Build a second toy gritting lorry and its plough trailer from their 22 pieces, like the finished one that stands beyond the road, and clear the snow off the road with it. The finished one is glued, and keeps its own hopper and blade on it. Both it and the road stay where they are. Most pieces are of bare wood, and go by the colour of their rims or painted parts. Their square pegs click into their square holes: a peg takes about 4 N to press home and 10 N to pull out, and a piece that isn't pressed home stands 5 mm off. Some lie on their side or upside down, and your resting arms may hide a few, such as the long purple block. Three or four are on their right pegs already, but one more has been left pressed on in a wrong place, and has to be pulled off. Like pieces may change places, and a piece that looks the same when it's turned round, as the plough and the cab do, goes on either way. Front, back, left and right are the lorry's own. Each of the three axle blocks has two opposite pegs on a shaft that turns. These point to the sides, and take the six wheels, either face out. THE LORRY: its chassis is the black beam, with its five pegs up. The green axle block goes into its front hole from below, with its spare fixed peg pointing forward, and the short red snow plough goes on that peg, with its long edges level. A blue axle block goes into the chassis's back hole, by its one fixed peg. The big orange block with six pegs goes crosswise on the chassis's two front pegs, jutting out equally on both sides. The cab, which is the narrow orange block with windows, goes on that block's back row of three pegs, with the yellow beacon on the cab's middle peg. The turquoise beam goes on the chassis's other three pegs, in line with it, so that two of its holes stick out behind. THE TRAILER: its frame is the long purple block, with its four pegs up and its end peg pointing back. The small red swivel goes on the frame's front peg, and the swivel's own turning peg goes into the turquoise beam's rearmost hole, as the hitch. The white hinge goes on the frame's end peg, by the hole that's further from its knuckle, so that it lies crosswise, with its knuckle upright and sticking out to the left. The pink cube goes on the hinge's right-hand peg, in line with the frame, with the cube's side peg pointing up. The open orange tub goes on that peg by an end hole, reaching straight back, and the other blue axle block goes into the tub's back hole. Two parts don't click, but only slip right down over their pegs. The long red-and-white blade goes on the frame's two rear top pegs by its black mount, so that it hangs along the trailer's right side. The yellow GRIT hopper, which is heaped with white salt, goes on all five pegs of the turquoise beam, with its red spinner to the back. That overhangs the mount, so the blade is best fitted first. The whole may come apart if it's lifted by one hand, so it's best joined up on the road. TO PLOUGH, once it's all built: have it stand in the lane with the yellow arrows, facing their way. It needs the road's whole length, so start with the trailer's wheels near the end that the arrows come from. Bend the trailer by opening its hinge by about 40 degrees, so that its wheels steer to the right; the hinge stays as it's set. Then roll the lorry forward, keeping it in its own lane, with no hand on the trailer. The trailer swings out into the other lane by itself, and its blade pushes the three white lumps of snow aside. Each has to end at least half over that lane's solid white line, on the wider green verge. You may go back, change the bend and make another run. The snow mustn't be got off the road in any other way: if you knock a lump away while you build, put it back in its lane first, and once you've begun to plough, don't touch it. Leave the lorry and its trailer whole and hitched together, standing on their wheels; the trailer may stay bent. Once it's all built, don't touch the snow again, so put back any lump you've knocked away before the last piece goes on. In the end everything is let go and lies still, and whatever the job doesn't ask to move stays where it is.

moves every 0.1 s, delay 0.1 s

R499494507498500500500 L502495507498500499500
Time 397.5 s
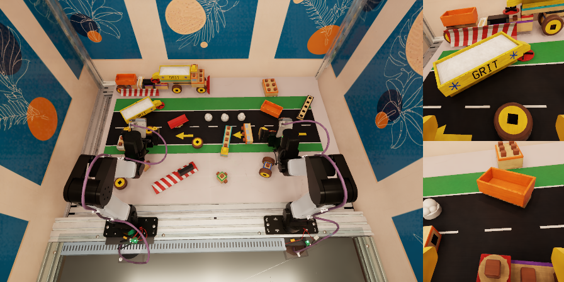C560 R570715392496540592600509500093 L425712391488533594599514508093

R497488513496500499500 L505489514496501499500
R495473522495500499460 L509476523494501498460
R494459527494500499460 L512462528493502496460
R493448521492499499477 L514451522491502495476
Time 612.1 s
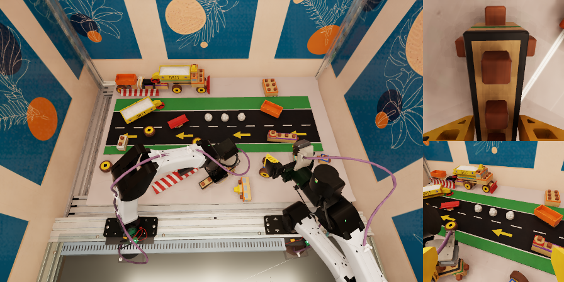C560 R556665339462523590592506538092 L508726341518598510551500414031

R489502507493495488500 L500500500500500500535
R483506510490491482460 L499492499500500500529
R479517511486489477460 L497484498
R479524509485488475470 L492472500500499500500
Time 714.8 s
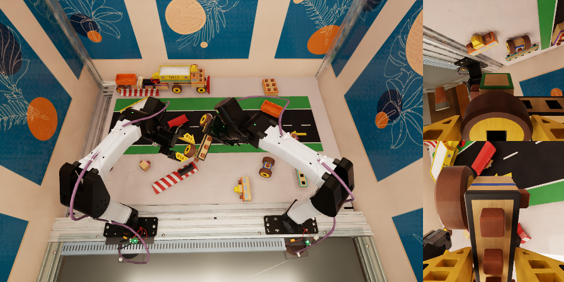C560 R499679364451576542579560485031 L482684347578561485537474589051

L504505498
L503505498
L503504498
L502503498
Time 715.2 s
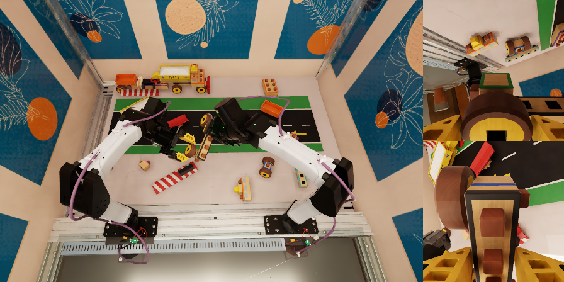C560 R500679364451576542579559484031 L483684348578561485537474589051

L502503499
L502503499
L502503499
L502503499
L502503499
L502503499
L501503499
L501502498
R499498500
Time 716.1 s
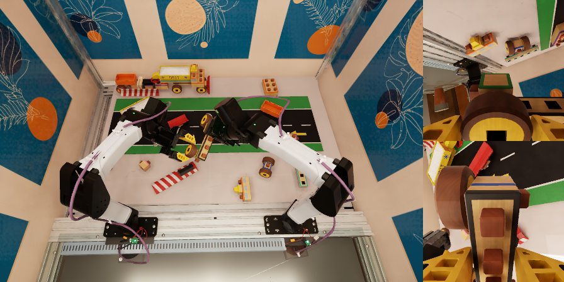C560 R500680364452577542580558484031 L483685348578561486537474589051

R499498500
R499498500
R498497500
R499497500
R498497500
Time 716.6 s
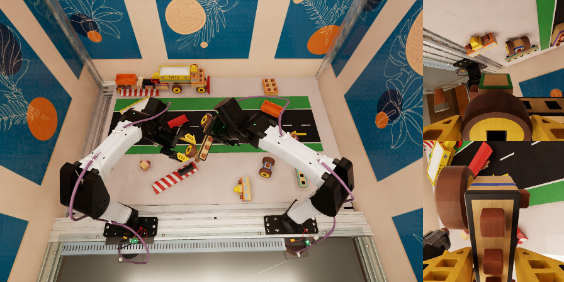C560 R500680364452577542580558484031 L483685347578561486537474589051

R498497501
R498497501
R498497501
R498497501
R498497501
R498497501
R498497501
R498497501
R498497501
R498497501
R498497501
R498497500
R498497501 L497499501
R498497501 L495497501499500498490
R498497501 L493496501
R498497501 L492495501
R499498501 L494496501
R500498500 L495496500
L498497500
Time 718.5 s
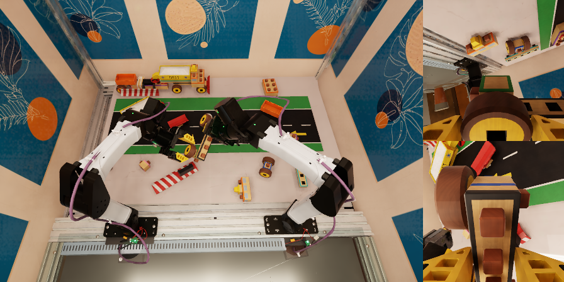C560 R498679364449575542578561485031 L483685347578560485537473589051

R504502500 L500499500
R504502500
R504502500
R504502500 L500500501
R504502500 L501501500
R504502500 L502501500
R504502500 L502502500
R504502500 L503502500
R503501500 L503502500
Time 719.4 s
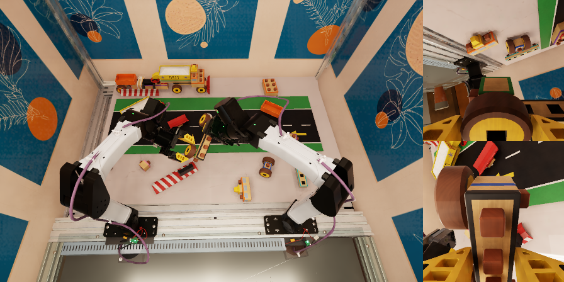C560 R499679364450576542578560485031 L483685347579560485537474589051

R503501500 L503502500
R502500501 L503503500
R502500501 L504503501
L504503501
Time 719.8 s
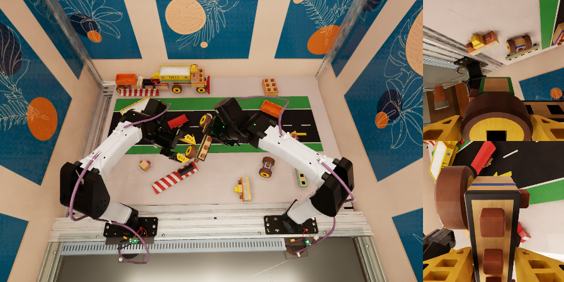C560 R499679363451577541579559485031 L483686347579560484537475589051

L503502501
R500498501 L502501501
R500498501 L502501501
R500498501 L502501501
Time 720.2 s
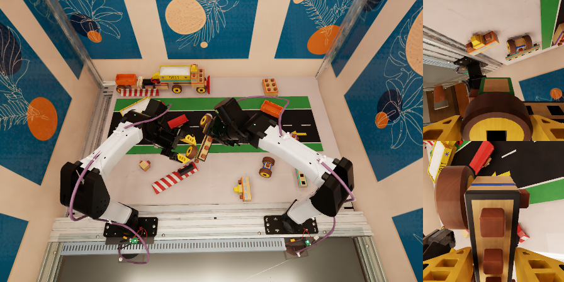C560 R499680363451577541579559484031 L484686347579559484537475590051

R500498501 L502501501
R500498501 L502501501
R500498501
R500498501
R499498501
R499498501
R499498501
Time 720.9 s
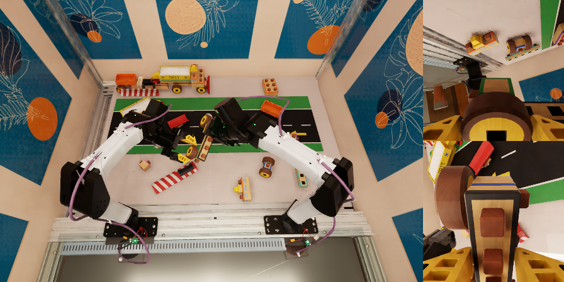C560 R499680363451577541579559484031 L484686347579559484537475590051

R499498501
R499498501
R499498501
R499498501
R499498501
R499498501
R499498501
R499498501
hold
R499498501
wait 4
R497496501501501502490 L502501499
R496493502501501503490 L504502498499499501490
R492487503502500506490 L504503497
R488482504503500509490 L503503497498500501490
R484476505504500512490 L502503496
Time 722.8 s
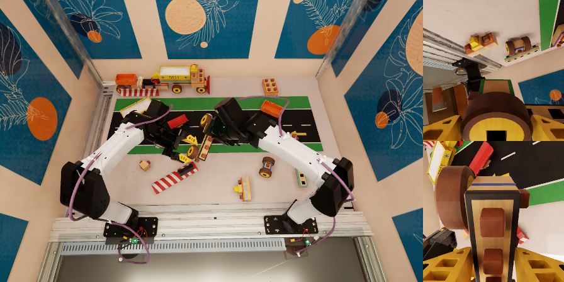C560 R500680364452577542580559485031 L485687347579560485536475590051

R481470506505500515490 L502504495
R478466507506500517490 L503505494498502501490
R475461508507500519490 L503505494498502501490
R476461508507500519490 L503506494497503499490
R476461508507500519490 L503506494496503497490
R476461508507500519490 L503506494498500498490
R476461508507500519490 L503506493499498499490
R475461508506500519490 L502504493499499503490
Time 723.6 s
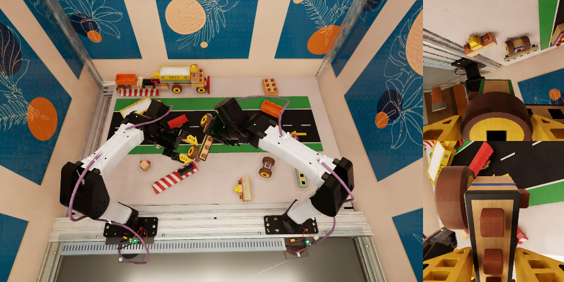C560 R500680364452577542580558485031 L485687347580559487535473590051

R475461508506500519490 L503504494498502507490
R475461508506500519490 L503504494495505506490
R475461508506500519490 L503504496493508504490
R482473505504500514490 L502503496495505500490
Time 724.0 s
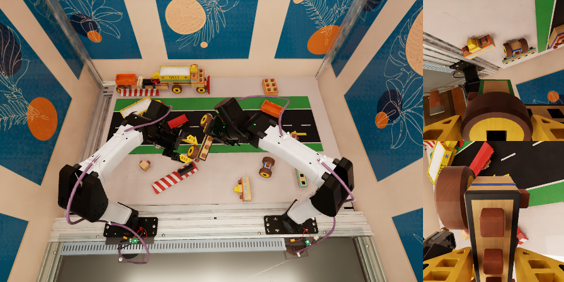C560 R500679364452577543580558485031 L485687348578562487536474590051

R487482503502500510490 L501502495498503498490
R488485501502500508490 L500502494498501498490
R492491500501500505490 L499501494498500498490
R495496498500500503490 L499500494
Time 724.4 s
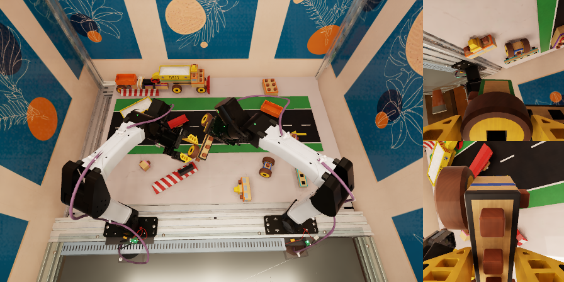C560 R500679364452577543580558485031 L485687348578561486537474589051

R498499498499500501490 L498499495
R500502497498500500490 L498499495
R501504496498500499490 L498499495498500499490
R502506495497500498490 L498498496
R504508495497500497490 L497498496
R506511494497500495490 L497497496
R508513493496500494490 L497497496
R508514493496500494490 L497497496
R508514492496500494490 L497497497
R508514492495500494490 L497497497
R508514492496500494490 L498497497
R508514492496500494490 L498497497
R508514492496500494490 L498497497
R508514492495500494490 L498497497
R508514492495500494490 L498497497
R508514492496500494490 L498497497
R508513492496500494490 L498497497
R508513493496500494490 L498497497
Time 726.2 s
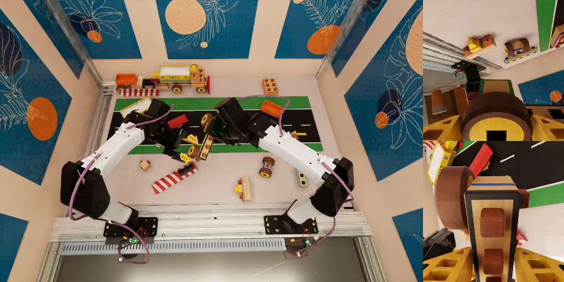C560 R500679364452577543580558485031 L485687348578561486537474589051

R508513493496500494490 L498497497
R508514493496500494490 L499497498
R509514493496500494490 L500497498
R509513494496500494490 L500497498
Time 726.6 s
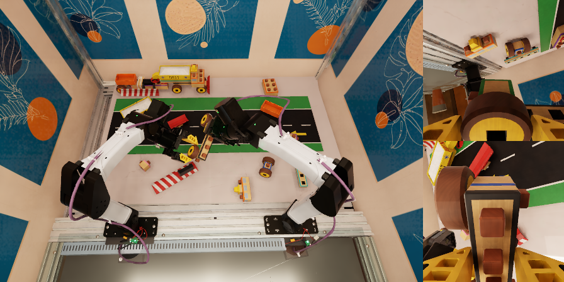C560 R500679364452577543580558485031 L485687348578561486536474590051

R509514494496500494490 L500497498
R509513494496500494490 L500497498
R509513494496500494490 L500497498
R509513494496500494490 L500497498
R509513494496500494490 L499497498
R509514494496500494490 L499497498
R509513494496500494490 L500497498
R509513494496500494490 L500497498
R509513494496500494490 L500497498
R509513494496500494490 L500497499
R509513494496500494490 L500497499
R503505497498500498490 L501499498
R497498499499500502490 L501500497
R495495500500500504490 L501500498
R493492502501500505490 L501501501
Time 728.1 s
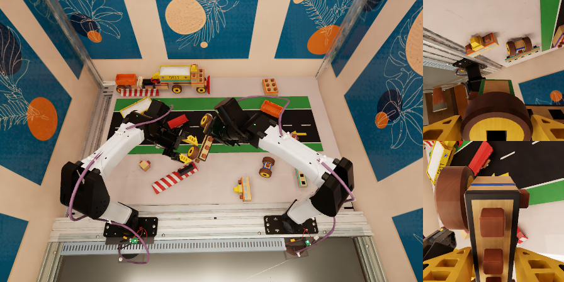C560 R500680363452577541580558485031 L485687347578561485537475590051

R490486504503501507490 L501502502
R486481505504501510490 L502503501
R483475506505501513490 L502504500
R480469508506501516490 L503504501
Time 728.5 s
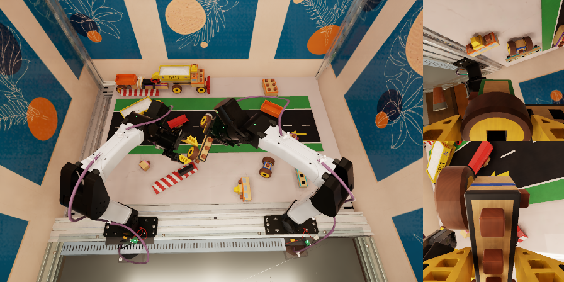C560 R499680363451577541580558485031 L485687346578560485536475590051

R477464509506501518490 L503505501500500500490
R475459510507501520490 L504506501
R476459511508501520490 L503506501498502497490
R476459511508501520490 L503507501496503494490
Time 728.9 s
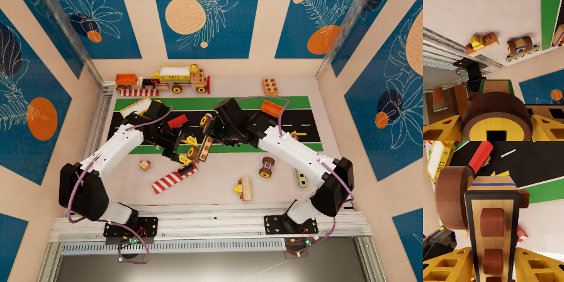C560 R499680363451577541580558485031 L485687346579560485536475590051

R476459511508501520490 L503507500498499493490
R476460511508500519490 L504508499500496493490
R476460511508500519490 L505507500501499500490
R476458513509501520490 L504504503500502509490
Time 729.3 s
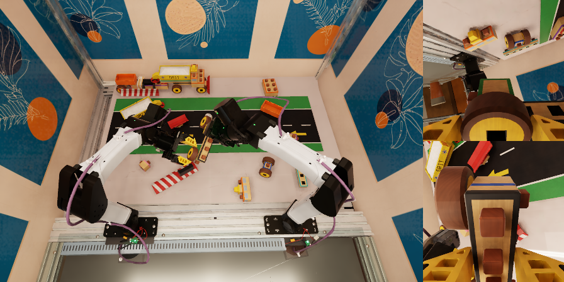C560 R499680362451578540580558485031 L485687345583554486533473590051

R476458514509501520490 L506504506500505514490
R477459514509502519490 L507504506500507518490
R477459513509501519490 L506505503502503512490
R476459512509501519490 L505506501505499506490
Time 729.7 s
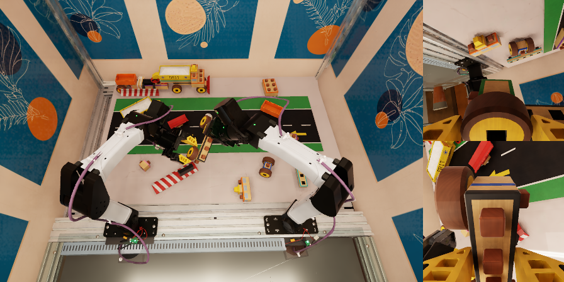C560 R499680363451577541579559484031 L485686346576563483537479590051

R476460512509500519490 L505507500507495501490
R476460512509500519490 L504508499508492500490
R476460512509501519490 L505508502503498499490
R477460513509502518490 L506509506497505498490
